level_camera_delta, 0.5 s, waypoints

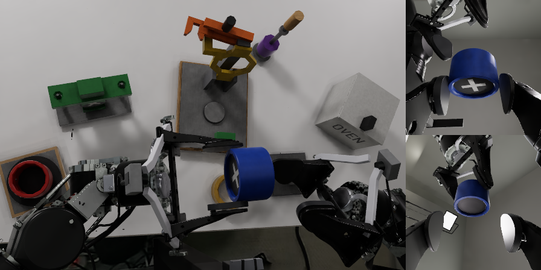R 212 400 16, -92 -26 28, 0 -73 -68, 79. L 139 392 28, 84 -53 10, -9 5 99, 62. Camera 707, 24 95 18, 97 -25 0

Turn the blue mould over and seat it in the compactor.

R498498499500500502501 L504494501501502498483
